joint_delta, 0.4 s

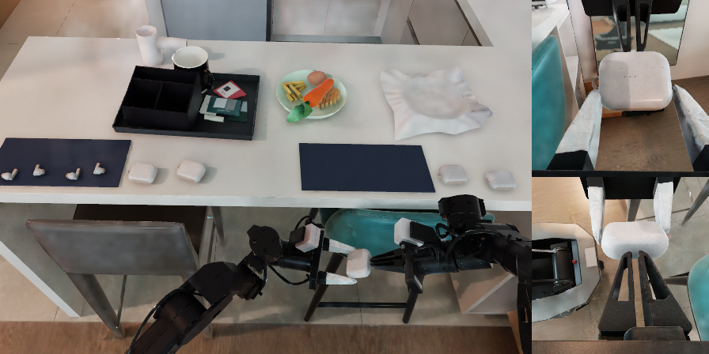R joints 0 121 -78 37 54 -74, 362 -197 32, 11 81 -58, 99 -15 -2, 8. L joints -39 167 -101 -79 -57 -15, 371 -155 3, -14 -98 10, -99 14 1, 60. Camera 5 15 751, 61 2 -79, 6 -100 2

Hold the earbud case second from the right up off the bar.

R497487480527500496499 L502496506501503502459
